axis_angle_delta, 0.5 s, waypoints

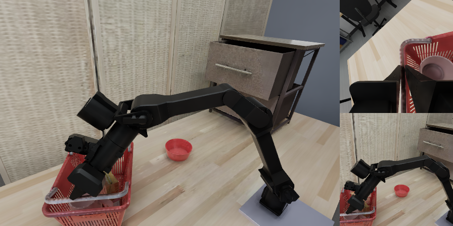R 260 500 180, 4 71 -71, 79 -46 -41, 6. Camera -85 542 536, 67 -59 -45, -64 -77 6

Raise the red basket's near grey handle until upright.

position: 0.2 -0.1 0.4; rotation: 0.43 0.90 0.00 4.2; gripper: 0.0
